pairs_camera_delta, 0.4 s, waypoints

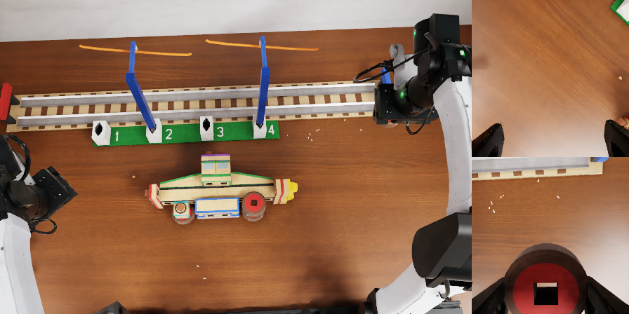R 303 -83 774, -1 17 99, 100 0 1, 51. L -350 83 732, -16 9 98, 72 -66 18, 70. Camera 899, 0 -37 -93

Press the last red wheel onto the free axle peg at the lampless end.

R: position x=-168 y=-9 z=-16 rotation rx=+1.1 ry=-8.6 rz=-22.5 grip=-42 | L: position x=+0 y=+0 z=+0 grip=-1
